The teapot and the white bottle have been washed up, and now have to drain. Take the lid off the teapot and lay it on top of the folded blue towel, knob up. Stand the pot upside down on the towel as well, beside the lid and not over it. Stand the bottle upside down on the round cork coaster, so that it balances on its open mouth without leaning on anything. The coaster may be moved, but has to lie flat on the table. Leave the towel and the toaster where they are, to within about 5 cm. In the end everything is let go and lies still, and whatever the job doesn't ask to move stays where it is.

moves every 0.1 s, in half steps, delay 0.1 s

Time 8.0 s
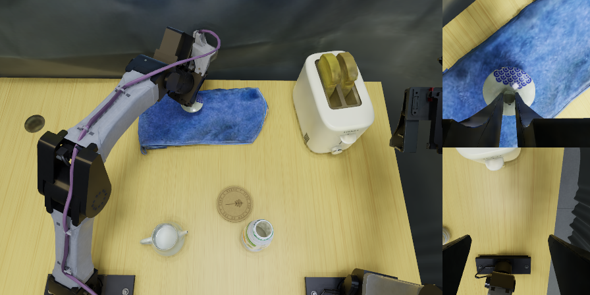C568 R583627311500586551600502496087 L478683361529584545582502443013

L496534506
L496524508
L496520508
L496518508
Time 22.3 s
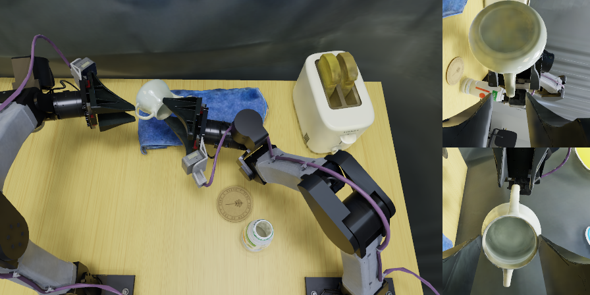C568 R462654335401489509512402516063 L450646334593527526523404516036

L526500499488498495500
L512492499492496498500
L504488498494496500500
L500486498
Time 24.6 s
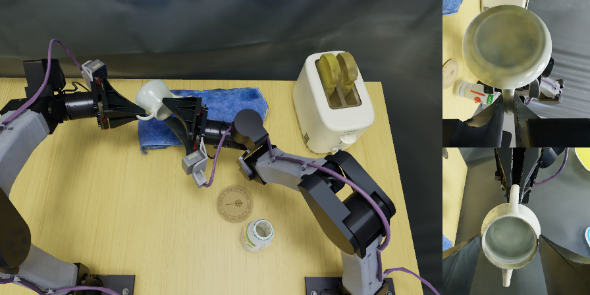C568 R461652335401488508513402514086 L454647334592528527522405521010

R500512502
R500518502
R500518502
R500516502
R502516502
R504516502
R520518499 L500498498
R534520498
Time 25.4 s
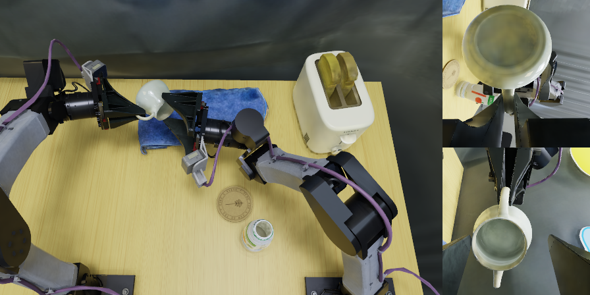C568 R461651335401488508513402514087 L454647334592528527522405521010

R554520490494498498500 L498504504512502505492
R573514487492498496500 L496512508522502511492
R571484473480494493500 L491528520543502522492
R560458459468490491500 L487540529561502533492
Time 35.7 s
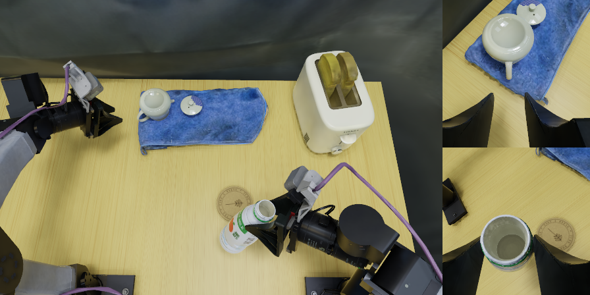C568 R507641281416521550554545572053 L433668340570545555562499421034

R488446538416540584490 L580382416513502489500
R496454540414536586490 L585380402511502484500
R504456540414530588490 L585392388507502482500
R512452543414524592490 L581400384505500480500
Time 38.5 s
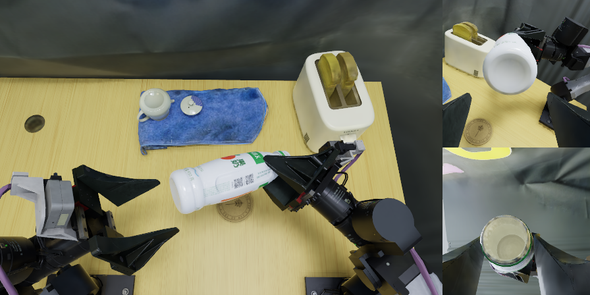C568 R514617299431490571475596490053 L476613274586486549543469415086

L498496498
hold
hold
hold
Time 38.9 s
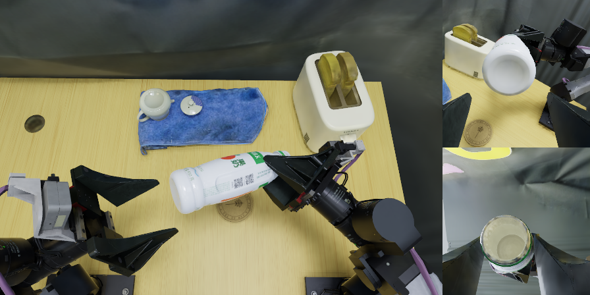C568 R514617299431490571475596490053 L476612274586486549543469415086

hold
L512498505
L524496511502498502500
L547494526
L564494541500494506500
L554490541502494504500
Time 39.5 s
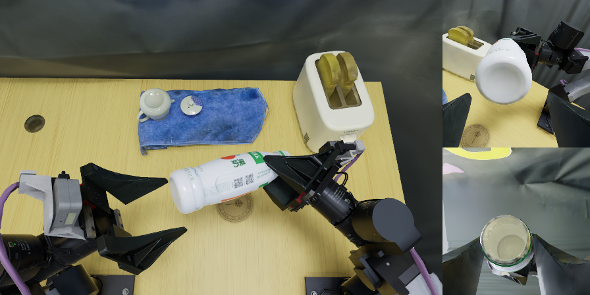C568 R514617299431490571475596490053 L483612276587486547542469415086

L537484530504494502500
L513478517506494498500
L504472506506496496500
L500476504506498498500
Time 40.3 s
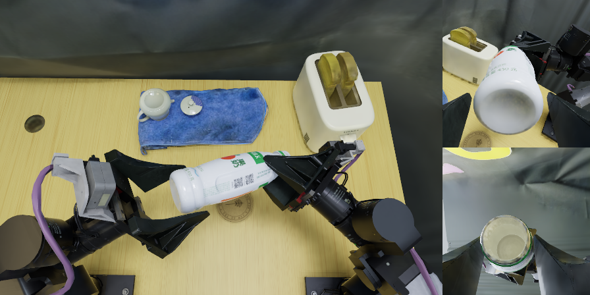C568 R514617299431490571475596490053 L487611279586486550544470415086

L502494500
L502498500500500500460
L500498500500500500460
L500498500500500500460
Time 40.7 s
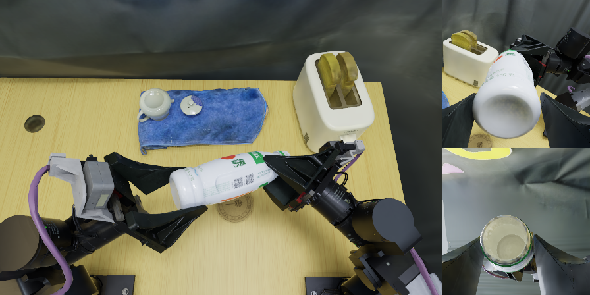C568 R514617299431490571475596490053 L487610279586486550544471415065

L500498500500500500460
L500498500500500500460
L500500500500500500460
hold
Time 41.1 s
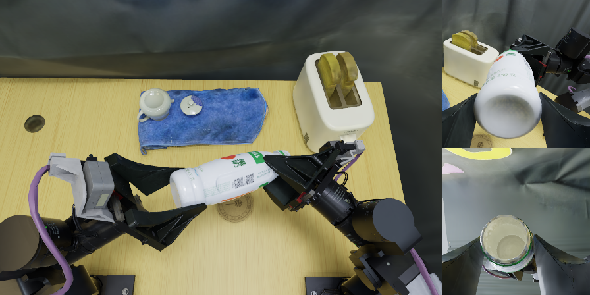C568 R514617299431489571475596490053 L487610279586486550544471415065

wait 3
R500500498500500500535
R500502500500500500535
R500502498500500500529
L498494498
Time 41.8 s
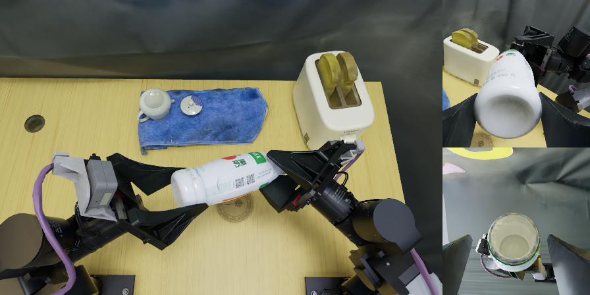C568 R514616299431489571474596490087 L488612280586488550545471416065

R500504500 L498494498
R500506500 L496492496
R498506500 L496492498
R500506498 L496492498
R502506496 L496492498
R517510485 L498494498
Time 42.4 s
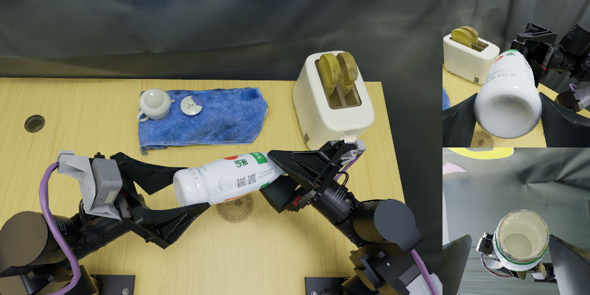C568 R514616298431488571474596491087 L488612280586488550545471416065

R527514475 L500496500
R544514462 L507498512495498512490
R550512450500498498500 L515500523493494522490
R541508430502486498500 L526506541488492539490
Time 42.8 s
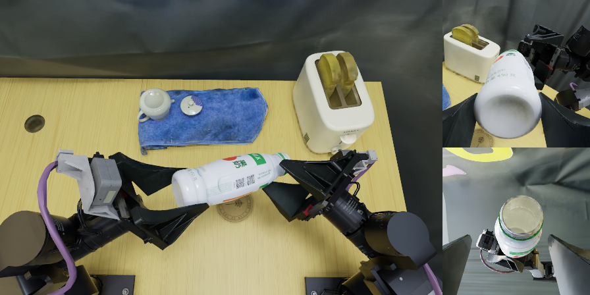C568 R522618293433490574475596490087 L488611280586493551547471416065

R528498413506476500500 L537520556484488553490
R505496392508460500500 L549548562479490567490
R490494375512448501500 L551562560479492571490
R485496397510452498500 L554582549477498573490
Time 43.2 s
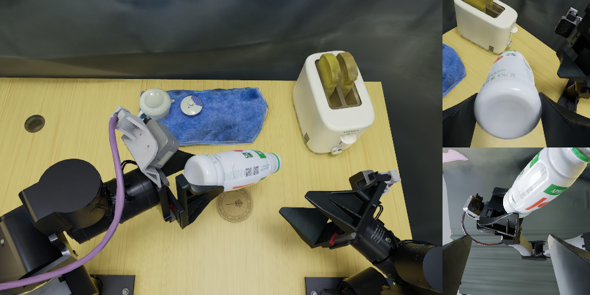C568 R526615278425484564474596494087 L494619289578535552561479423065

R487502425506462496500 L554584539475502571490
R490508459500476496500 L553600526473504571490
R493506476498486498500 L553616516471506573490
R497506488498492498500 L544624506475506565490
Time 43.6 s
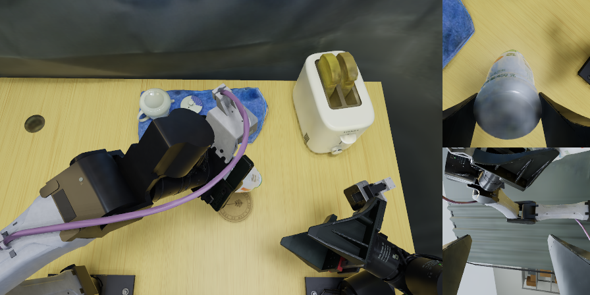C568 R524615270416483552476597493087 L502634292555574540565492424065

R496504492 L538624502479506555490
R496502494 L520604499486502539490
R498502496 L510588498491502528490
R498502496 L500560500495500516490
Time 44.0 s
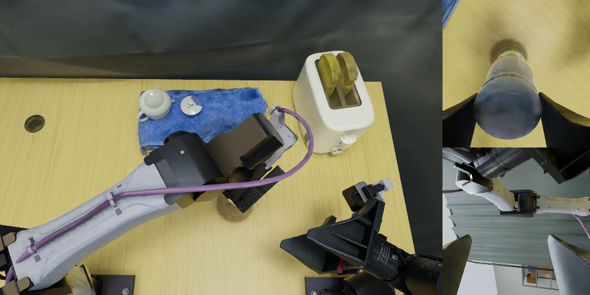C568 R524615269416483551476597492087 L507651292537588530563500423065

L494548500497500512490
L490546498497500512490
L486546493495500514490
L488540493495500512490
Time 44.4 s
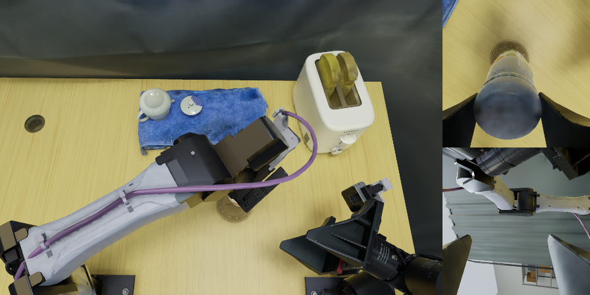C568 R524616269415484551477597492087 L508652292536588531564501423065

L488536493495500512490
L488536493495500512490
L488536493493500512490
L490530496496500510490
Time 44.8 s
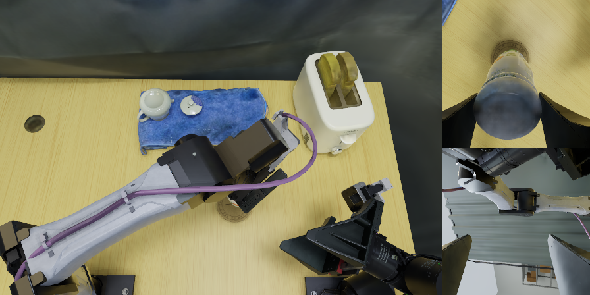C568 R524616269415484551477597492087 L508654292535588531564502423065

L494522498496500508490
L494516498
L496510498
L496504498
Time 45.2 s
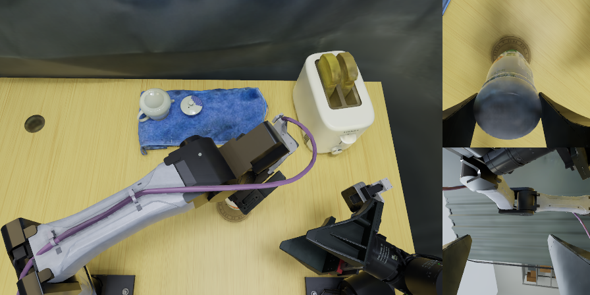C568 R523616269415484551477597492087 L507656292532590530564503423065

hold
hold
hold
hold
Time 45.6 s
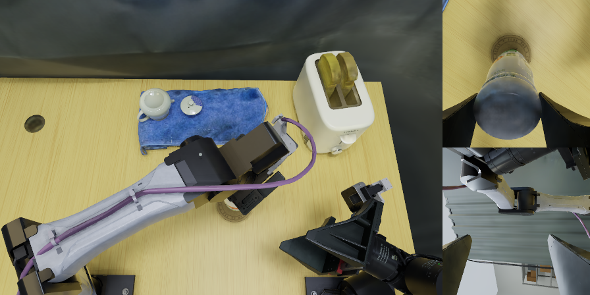C568 R523616269415484550477597492087 L507656292532590529564503423065

L502506504
L502510508
L502518510
L503522514
L503518512
L504514508
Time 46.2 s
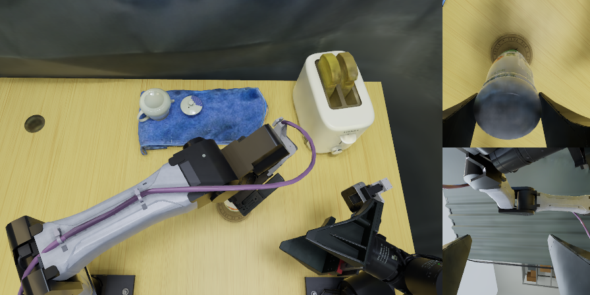C568 R523616269415484550477597492087 L507660292531591529563503422065

L502508508
L500508506
L498508506
L498508506
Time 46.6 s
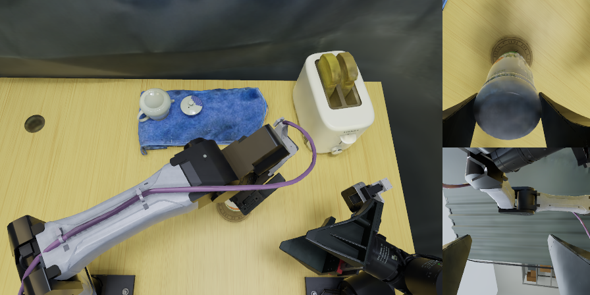C568 R523616269415484550477597492087 L507660292532590529562503422065

L498508504
L496508504
L496508504
L496508504
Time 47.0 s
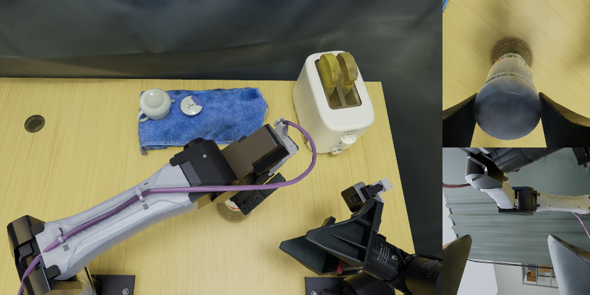C568 R523616269415484550477597492087 L508660292532590530562503422065

L496508504498498502523
L496508504498498502523
L496508504498498502520
L500504504
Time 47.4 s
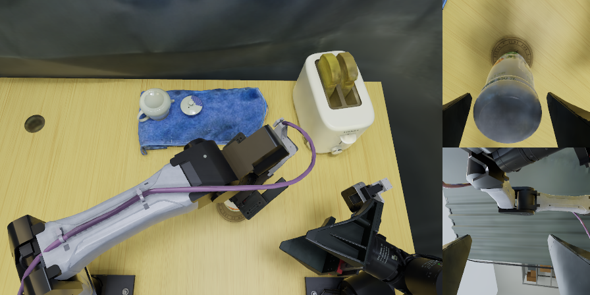C568 R523616269415484550477597492087 L507660292531590529563504422086

hold
hold
hold
hold
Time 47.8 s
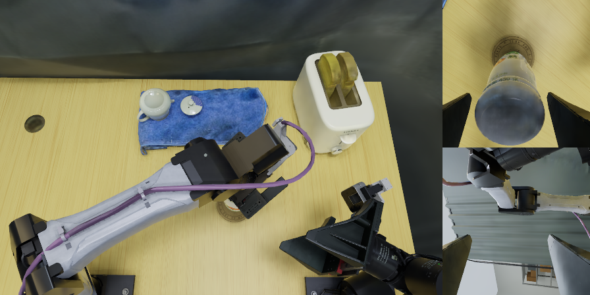C568 R523616269415484550477597492087 L507661293531591529563504422086

L502496500
L496484496
L492472492
L485446485
L485416481502500494500
L489390481505500488500
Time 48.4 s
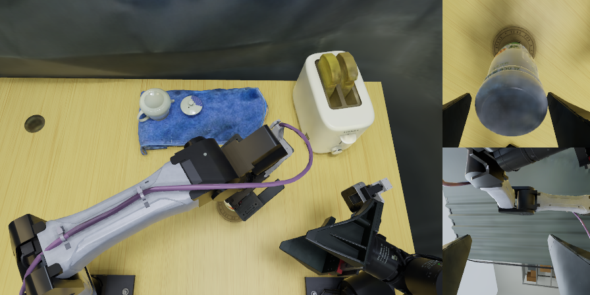C568 R523616269415484550477597492087 L503659291526593526563505422086

L491376482507500486500
L497390484507500486500
L501410488507500486500
L502446492504500490500
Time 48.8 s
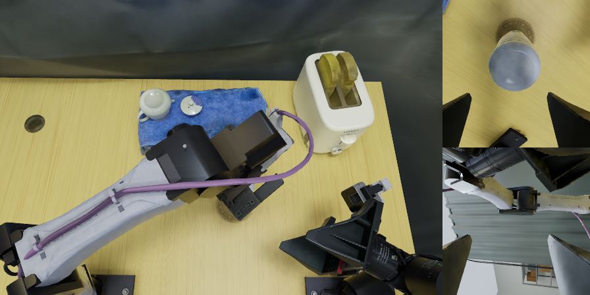C568 R523616269415484550477597492087 L501643289529592528563504423086

L504470492502500494500
L504484492
L504486492
L504486494
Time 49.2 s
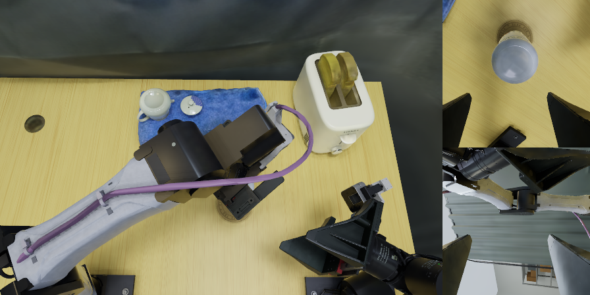C568 R523616269415484550477597492087 L501641289530591529564503423086

L504486494
L504488494
L504494494
L502498494
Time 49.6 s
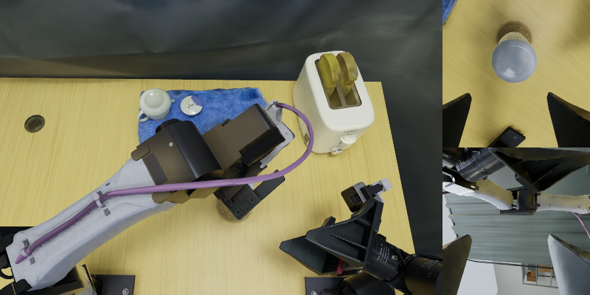C568 R523616269415484550477597492087 L501640289531591529564503423086

hold
hold
hold
hold
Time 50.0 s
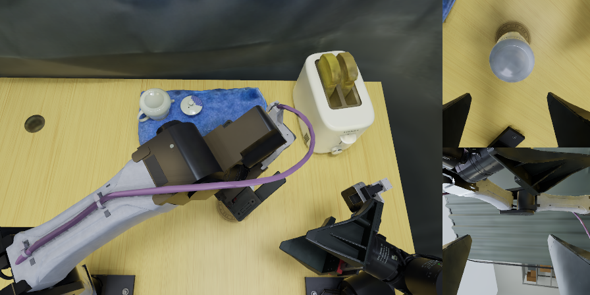C568 R523616269415484550477597492087 L502640289531591529564503423086

hold
hold
hold
hold
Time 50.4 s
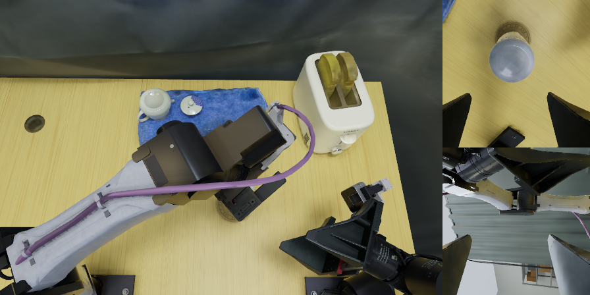C568 R523616269415484550477597492087 L502640288531591529563503423086

hold
hold
hold
hold
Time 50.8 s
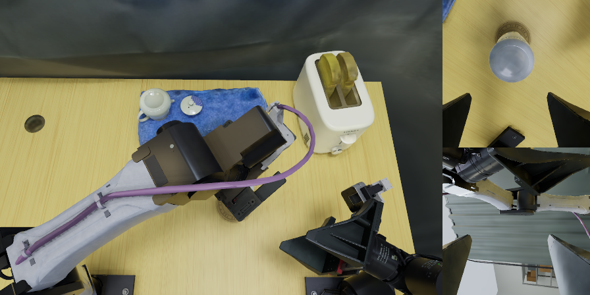C568 R523616269415484550477597492087 L502640288531591529563503423086

hold
hold
hold
hold
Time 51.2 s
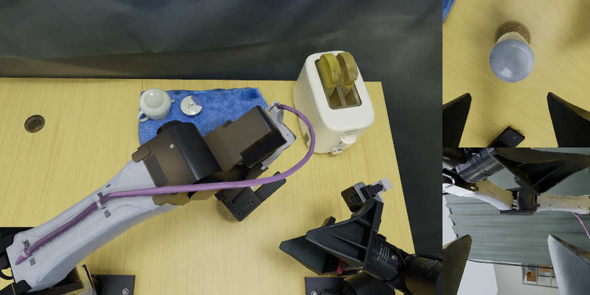C568 R523616269415484550477597492087 L502640288531591529563503423086

done
